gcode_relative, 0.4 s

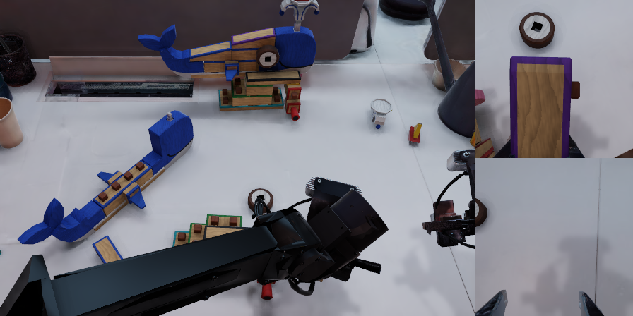R 344 -333 167, 57 6 -82, 12 -99 0, 50. L 316 -135 123, 52 -27 -81, -38 -92 6, 31. Camera 6 2 707, 64 0 -77, 1 -100 1

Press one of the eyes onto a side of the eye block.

T1 G91 G1 X18.5 Y27.7 Z-14.6 A2.5 B-2.4 C10.5 S65.8
T2 G91 G1 X10.5 Y16.0 Z41.4 A-3.6 B-3.7 C-9.4 S18.6
